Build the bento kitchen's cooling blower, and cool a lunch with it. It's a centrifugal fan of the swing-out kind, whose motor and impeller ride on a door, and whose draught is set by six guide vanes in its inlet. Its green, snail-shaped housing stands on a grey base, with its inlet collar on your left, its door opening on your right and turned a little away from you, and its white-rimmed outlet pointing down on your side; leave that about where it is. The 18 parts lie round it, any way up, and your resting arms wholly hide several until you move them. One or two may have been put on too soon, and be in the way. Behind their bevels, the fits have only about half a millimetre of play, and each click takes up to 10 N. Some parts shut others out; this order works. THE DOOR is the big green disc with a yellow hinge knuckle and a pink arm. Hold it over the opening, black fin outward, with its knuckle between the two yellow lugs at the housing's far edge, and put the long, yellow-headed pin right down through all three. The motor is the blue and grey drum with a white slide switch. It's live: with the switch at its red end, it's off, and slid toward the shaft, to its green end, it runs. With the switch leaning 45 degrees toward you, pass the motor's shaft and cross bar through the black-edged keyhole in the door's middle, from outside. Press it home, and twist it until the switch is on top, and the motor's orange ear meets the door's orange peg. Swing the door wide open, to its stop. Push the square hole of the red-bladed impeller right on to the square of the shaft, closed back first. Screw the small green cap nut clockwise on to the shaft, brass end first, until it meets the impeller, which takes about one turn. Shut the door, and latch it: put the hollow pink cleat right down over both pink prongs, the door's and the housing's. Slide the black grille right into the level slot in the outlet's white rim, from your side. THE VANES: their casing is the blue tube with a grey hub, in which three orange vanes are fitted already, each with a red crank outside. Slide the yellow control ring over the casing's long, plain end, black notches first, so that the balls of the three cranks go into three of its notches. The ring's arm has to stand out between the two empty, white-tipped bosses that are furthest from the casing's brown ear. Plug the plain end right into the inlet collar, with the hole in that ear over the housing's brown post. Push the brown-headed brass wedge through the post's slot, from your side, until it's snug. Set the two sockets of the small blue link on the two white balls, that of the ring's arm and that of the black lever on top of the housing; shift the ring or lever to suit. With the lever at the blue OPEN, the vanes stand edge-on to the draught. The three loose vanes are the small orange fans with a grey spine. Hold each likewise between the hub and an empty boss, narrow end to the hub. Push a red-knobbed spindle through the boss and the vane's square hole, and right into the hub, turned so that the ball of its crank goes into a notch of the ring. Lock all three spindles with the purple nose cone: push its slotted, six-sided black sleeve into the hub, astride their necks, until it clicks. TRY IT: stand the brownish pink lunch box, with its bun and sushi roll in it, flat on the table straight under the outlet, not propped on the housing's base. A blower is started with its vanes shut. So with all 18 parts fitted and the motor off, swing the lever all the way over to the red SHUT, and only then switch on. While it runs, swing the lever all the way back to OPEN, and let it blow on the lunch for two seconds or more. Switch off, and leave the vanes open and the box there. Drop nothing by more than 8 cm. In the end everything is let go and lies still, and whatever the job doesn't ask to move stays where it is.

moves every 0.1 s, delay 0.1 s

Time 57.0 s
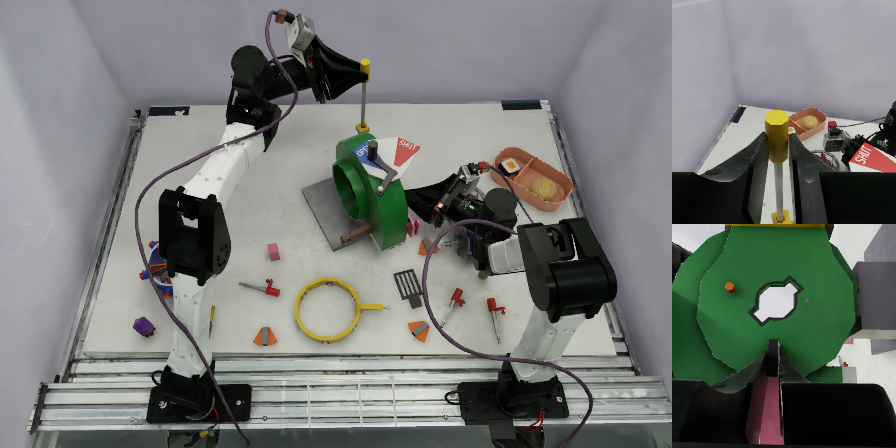C559 R529699393421500561499600499008 L510646425596480518518498402017

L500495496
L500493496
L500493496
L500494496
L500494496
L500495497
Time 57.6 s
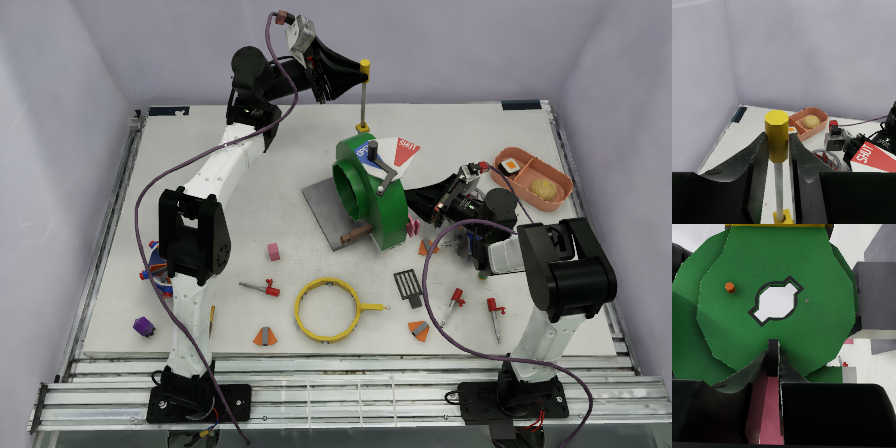C559 R529699393421500561499600499008 L510646425596480518518499402017

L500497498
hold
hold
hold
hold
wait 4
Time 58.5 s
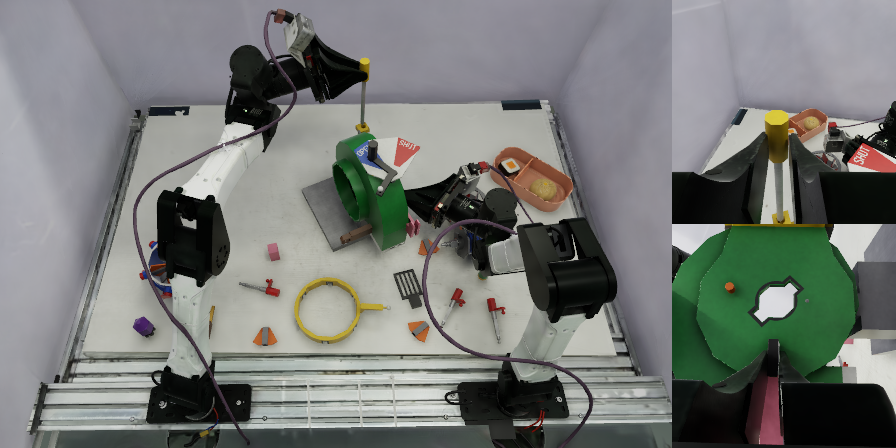C559 R529699393421500561499600499008 L510644424596479517518500402017

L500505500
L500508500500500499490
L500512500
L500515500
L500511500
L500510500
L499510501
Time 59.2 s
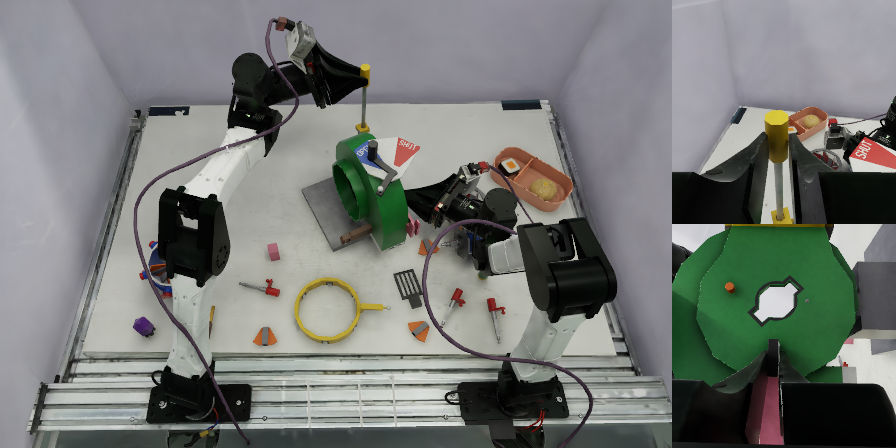C559 R529699393421500561499600499008 L510648424596479517517501401016

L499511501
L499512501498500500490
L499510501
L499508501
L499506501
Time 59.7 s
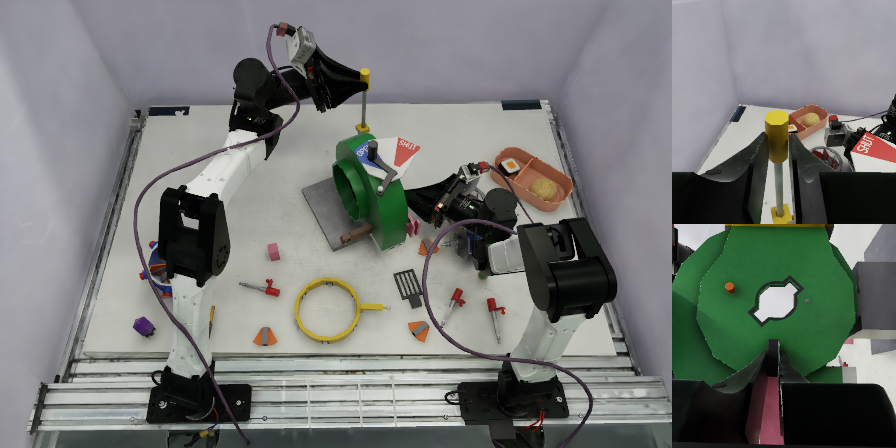C559 R529699393421500561499600499008 L510650424596479516517501401017

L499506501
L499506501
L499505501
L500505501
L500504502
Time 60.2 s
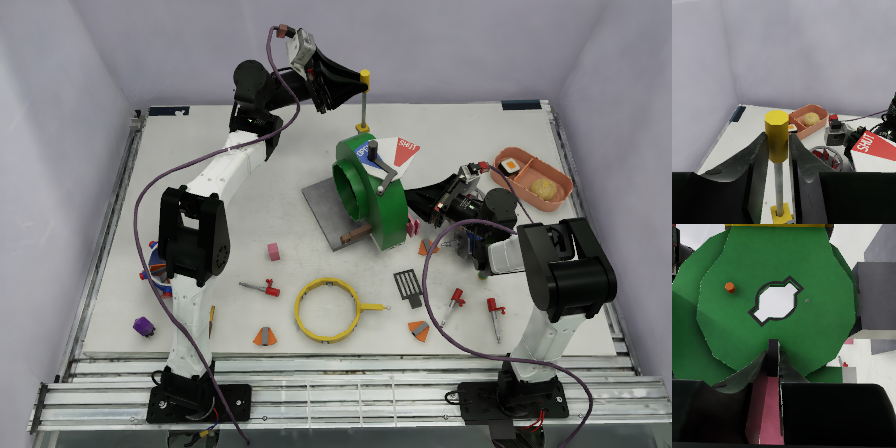C559 R529699393421500561499600499008 L510651424596478516517501401017

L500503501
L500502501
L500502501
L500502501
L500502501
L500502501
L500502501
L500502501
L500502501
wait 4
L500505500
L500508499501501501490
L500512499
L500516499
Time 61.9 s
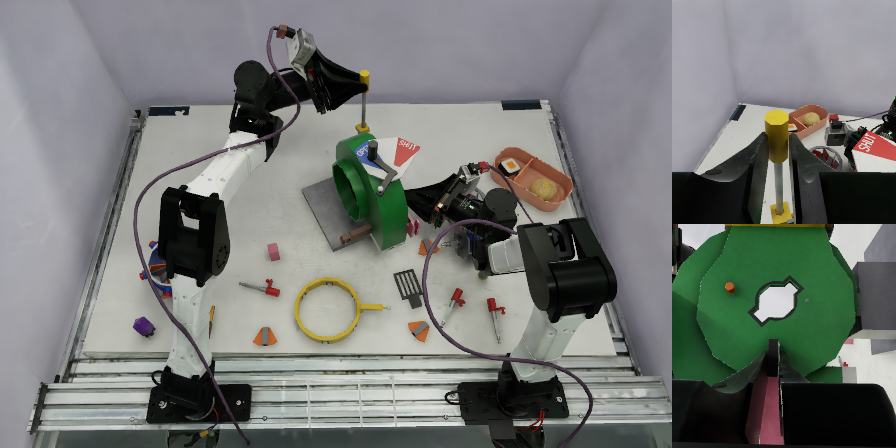C559 R529699393421500561499600499008 L510652424596479518518499402017

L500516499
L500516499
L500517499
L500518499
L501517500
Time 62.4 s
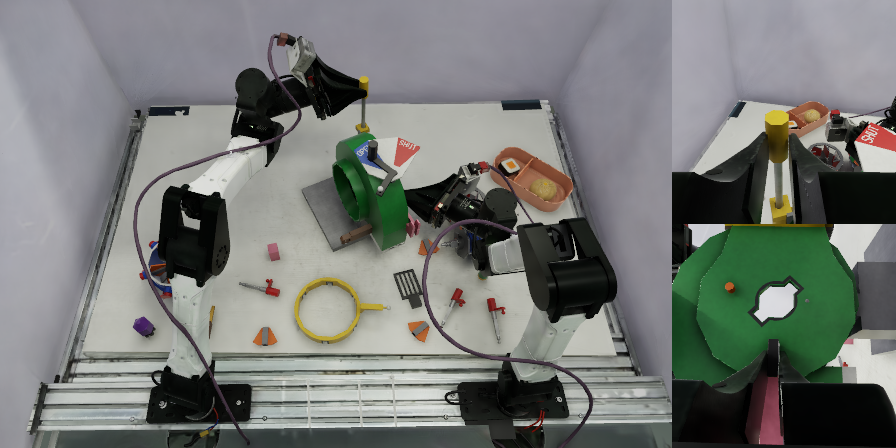C559 R529699393421500561499600499008 L510655424596478518518499402016

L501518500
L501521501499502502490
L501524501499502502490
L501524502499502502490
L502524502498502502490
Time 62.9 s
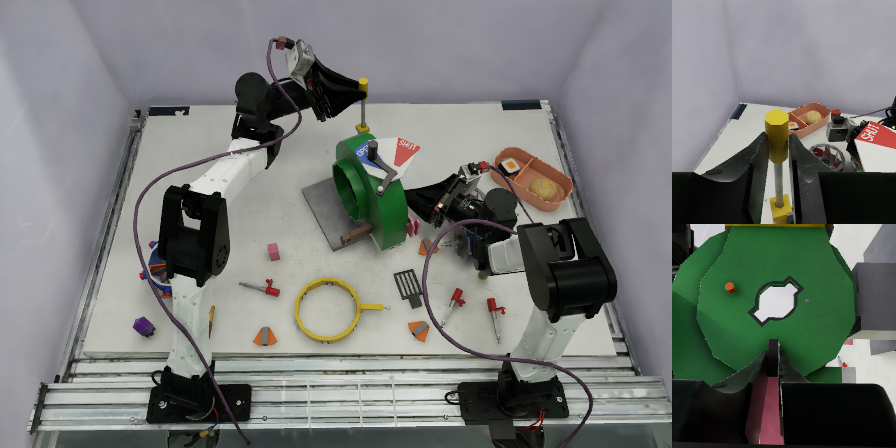C559 R529699393421500561499600499008 L510656424596477518518501402016

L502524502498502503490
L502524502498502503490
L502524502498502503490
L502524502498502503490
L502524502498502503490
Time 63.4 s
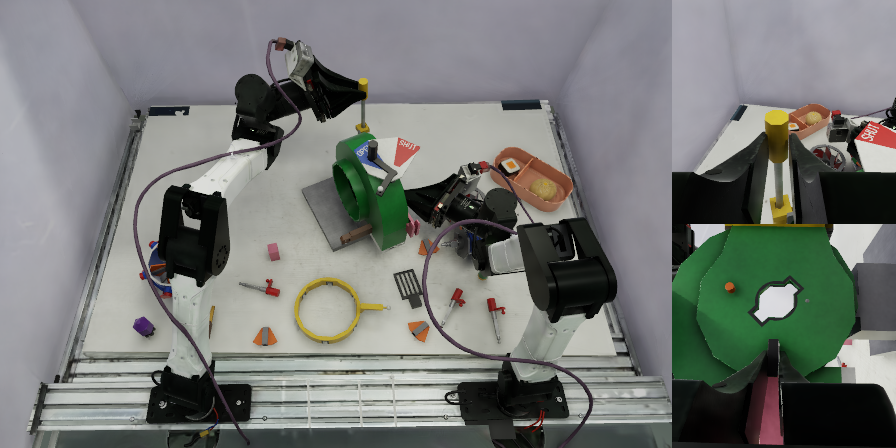C559 R529699393421500561499600500008 L510656424595476518518501402017

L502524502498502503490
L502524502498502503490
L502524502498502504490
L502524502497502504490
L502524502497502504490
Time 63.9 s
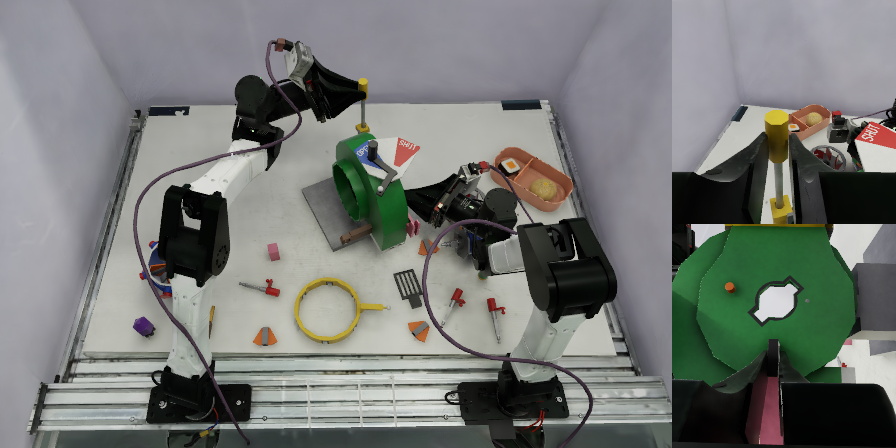C559 R529699393421500561499600500008 L510656424595476518519501402017

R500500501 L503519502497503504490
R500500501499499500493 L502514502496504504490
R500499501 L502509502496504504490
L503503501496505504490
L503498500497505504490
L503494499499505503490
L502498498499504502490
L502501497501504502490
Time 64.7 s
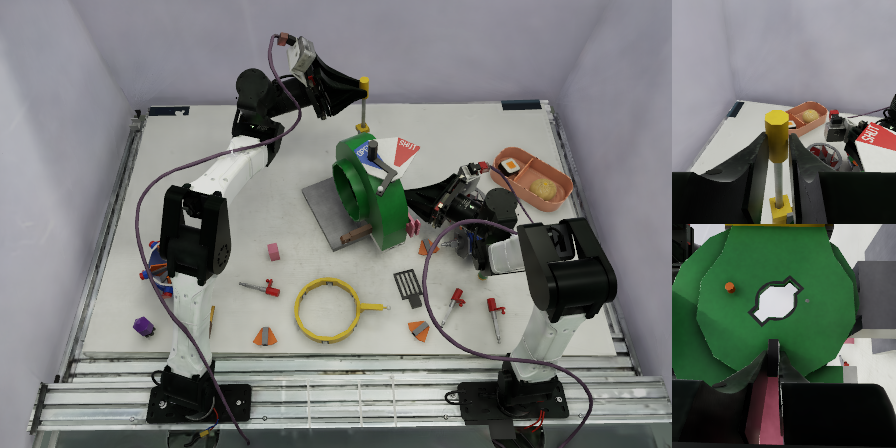C559 R529699393421500561498600499008 L510656425596478517517498401016

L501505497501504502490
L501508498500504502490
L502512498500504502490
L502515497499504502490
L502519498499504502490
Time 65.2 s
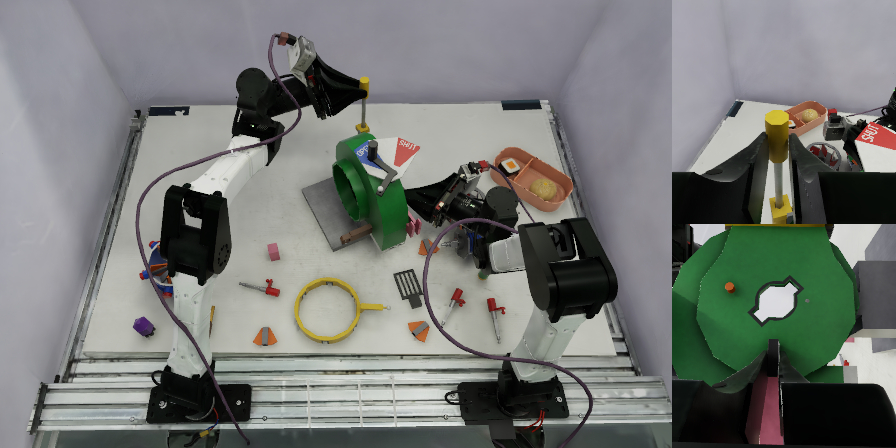C559 R530699393420500560499600498008 L510656425596479517517498401016

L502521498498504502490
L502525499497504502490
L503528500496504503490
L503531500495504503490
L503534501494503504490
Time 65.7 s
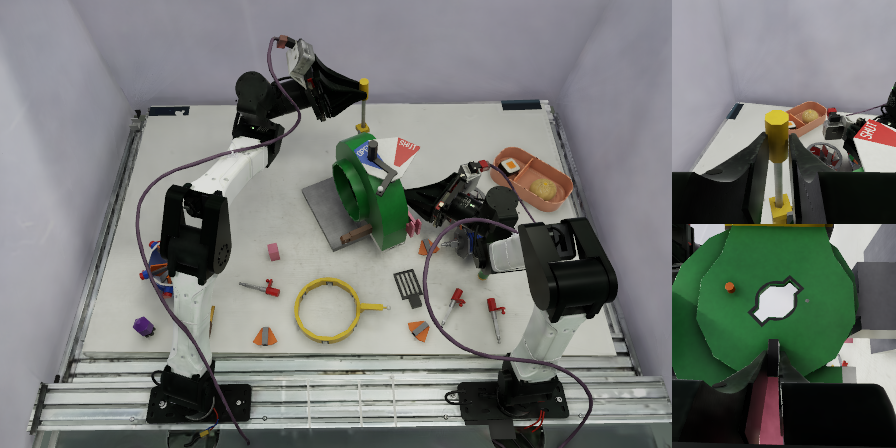C559 R530699393420500560499600499008 L510656424596477515516500401016

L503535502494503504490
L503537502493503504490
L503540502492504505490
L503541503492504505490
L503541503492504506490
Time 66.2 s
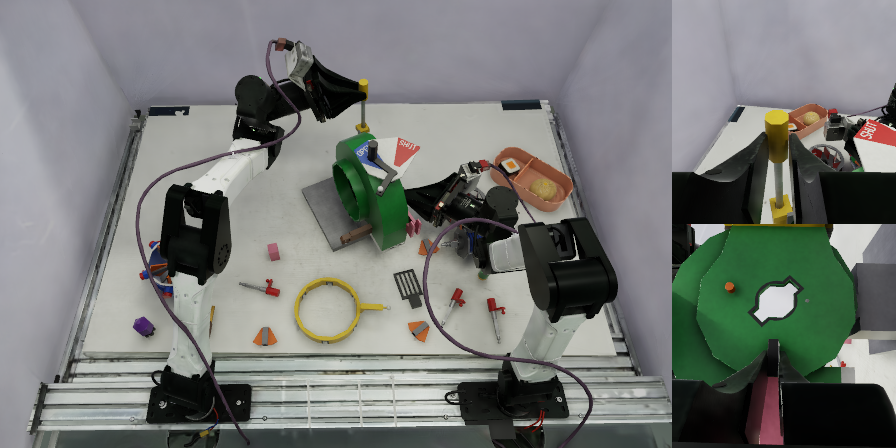C559 R530699393420500560500600500008 L510656424596476515516501401017

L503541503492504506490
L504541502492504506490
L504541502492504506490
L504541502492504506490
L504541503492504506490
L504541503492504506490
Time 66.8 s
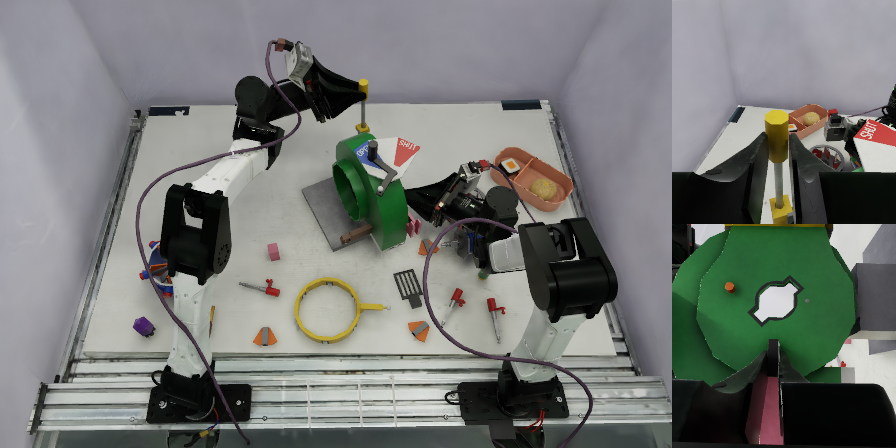C559 R530699393420500560500600500008 L510656424596475515516502401017

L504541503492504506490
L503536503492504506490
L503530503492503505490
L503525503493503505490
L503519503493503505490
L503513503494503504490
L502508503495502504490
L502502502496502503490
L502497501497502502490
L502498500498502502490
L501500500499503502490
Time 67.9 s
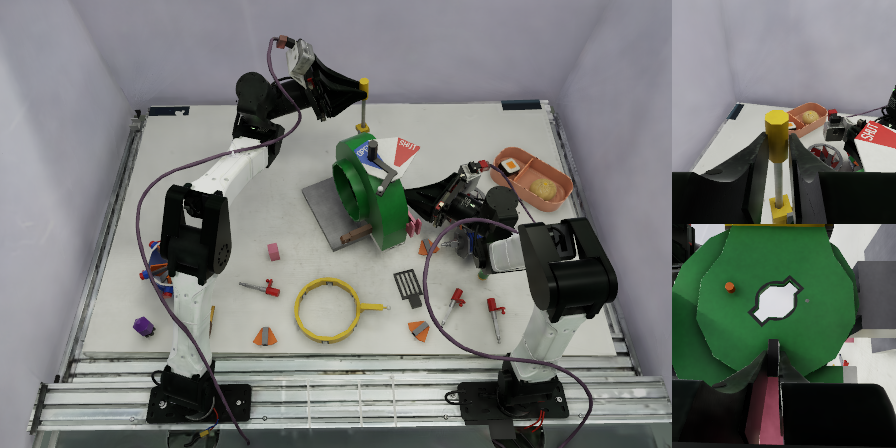C559 R530699393420500560499600498008 L510656424596477516516499401016

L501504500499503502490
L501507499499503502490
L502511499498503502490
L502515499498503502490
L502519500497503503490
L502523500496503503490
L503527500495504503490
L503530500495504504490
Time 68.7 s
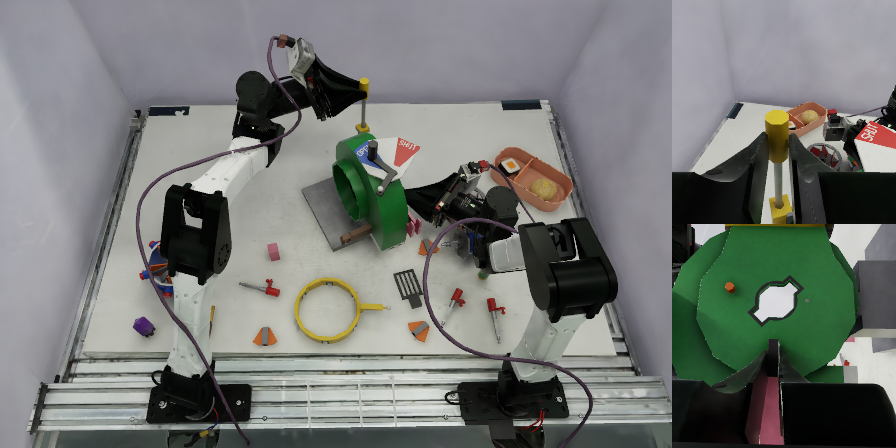C559 R530699393420500560499600498008 L510656424596477516516499401016

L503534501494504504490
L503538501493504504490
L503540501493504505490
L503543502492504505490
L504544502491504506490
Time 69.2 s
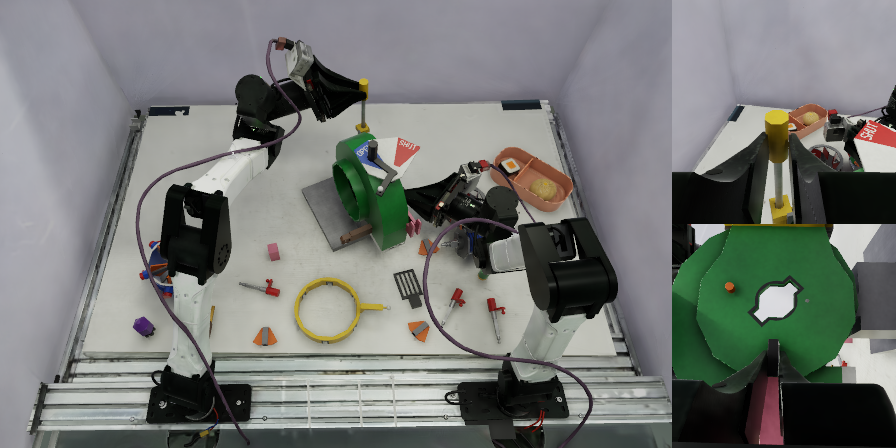C559 R530699393420500560499600499008 L510656424596476516516501401016

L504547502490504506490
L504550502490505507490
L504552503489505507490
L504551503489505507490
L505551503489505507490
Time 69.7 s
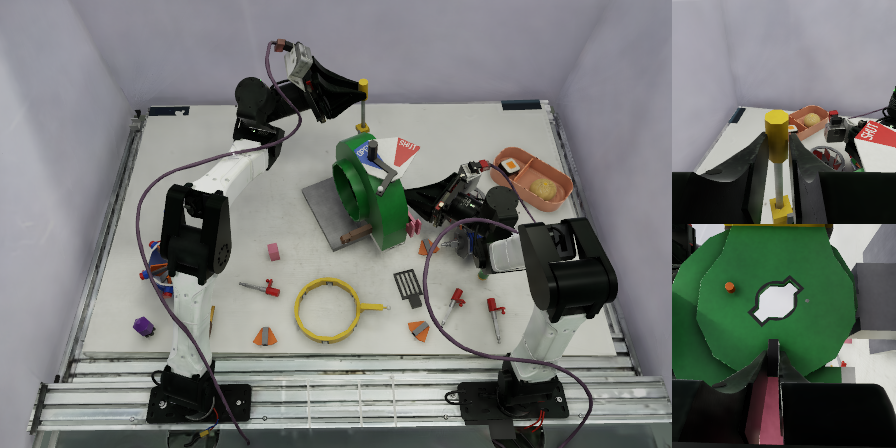C559 R530699393420500560500600499008 L510656424595475516517501401017

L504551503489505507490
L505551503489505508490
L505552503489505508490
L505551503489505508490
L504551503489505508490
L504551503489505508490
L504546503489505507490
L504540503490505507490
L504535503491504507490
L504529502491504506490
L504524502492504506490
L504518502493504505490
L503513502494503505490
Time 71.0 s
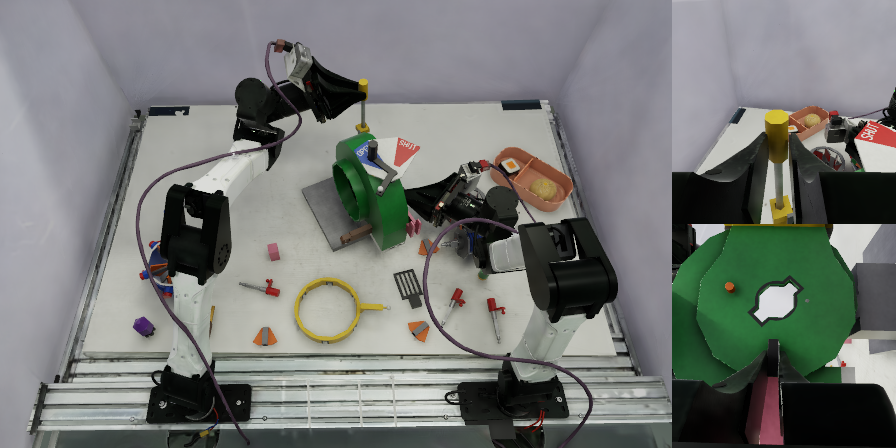C559 R530699393420500560500600499008 L510656424595474516517501401017

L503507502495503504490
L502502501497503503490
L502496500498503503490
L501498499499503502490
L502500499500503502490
